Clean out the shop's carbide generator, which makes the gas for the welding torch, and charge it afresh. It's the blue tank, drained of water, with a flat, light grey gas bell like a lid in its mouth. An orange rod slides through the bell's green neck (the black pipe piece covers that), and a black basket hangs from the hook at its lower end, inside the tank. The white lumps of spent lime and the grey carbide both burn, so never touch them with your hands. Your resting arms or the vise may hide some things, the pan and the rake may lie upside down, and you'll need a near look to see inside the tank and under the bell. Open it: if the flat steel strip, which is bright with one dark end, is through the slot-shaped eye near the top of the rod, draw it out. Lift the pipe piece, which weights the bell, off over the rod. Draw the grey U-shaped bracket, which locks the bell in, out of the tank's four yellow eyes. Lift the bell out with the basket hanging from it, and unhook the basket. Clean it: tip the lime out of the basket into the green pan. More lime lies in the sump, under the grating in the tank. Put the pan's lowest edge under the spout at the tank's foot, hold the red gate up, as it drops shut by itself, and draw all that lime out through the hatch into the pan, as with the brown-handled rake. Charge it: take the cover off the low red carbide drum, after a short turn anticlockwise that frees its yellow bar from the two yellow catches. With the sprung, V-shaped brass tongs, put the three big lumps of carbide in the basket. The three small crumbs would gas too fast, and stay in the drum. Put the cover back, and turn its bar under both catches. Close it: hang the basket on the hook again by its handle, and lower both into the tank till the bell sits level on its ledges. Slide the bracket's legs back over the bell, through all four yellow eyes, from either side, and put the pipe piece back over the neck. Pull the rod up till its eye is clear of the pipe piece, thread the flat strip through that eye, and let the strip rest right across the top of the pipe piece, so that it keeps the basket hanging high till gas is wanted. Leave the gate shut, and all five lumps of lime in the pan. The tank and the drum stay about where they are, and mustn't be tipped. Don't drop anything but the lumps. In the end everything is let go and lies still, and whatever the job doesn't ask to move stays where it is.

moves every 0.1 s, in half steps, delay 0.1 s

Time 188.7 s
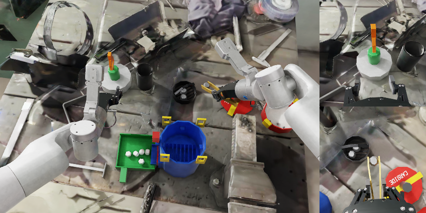C562 R544695363470584546583499555021e599630261 L459698367504550586600500495058e404638256

R467508498502492502490
R467510496500494500490
R471508498500494500490
R478508499
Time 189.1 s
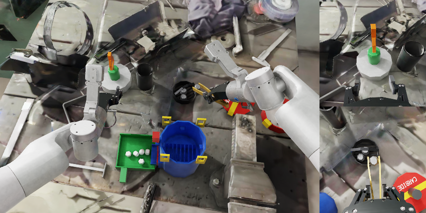C562 R538696362467583545581499559021e597630262 L459698367504550586600500495058e404638256

R484506500
R486506500500498500490
R486504500502496500490
R486504500
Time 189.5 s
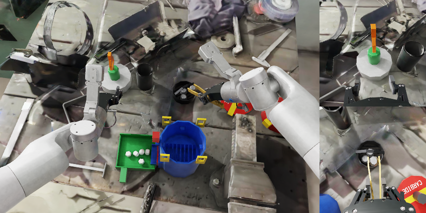C562 R535697362467583545579499561021e595631263 L459698367504550586600500495058e404638256

R486506498500496500490
R490506497
R496502501
hold
